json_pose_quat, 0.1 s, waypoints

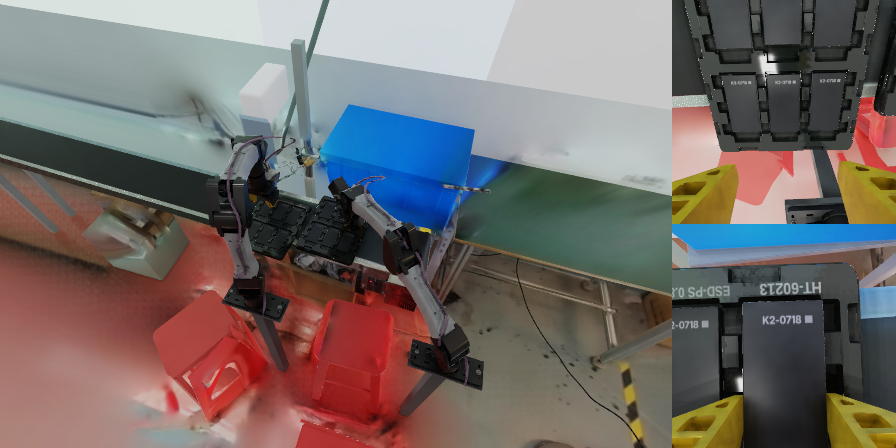R 420 92 39, 46 -3 -89, -5 -100 1, 44. L 285 396 170, -1 0 -100, -3 -100 0, 57. Camera -375 -95 1023, 59 20 -78, 32 -95 0
{"right": {"position": [0.420, 0.092, 0.039], "rotation": [0.011, 0.971, -0.025, 0.239], "gripper": 0.044}, "left": {"position": [0.285, 0.396, 0.170], "rotation": [0.002, -1.000, 0.016, 0.006], "gripper": 0.057}}

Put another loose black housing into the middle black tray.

{"right": {"position": [0.421, 0.093, 0.042], "rotation": [0.008, 0.971, -0.024, 0.239], "gripper": 0.058}, "left": {"position": [0.285, 0.396, 0.169], "rotation": [0.004, -1.000, 0.014, 0.008], "gripper": 0.058}}
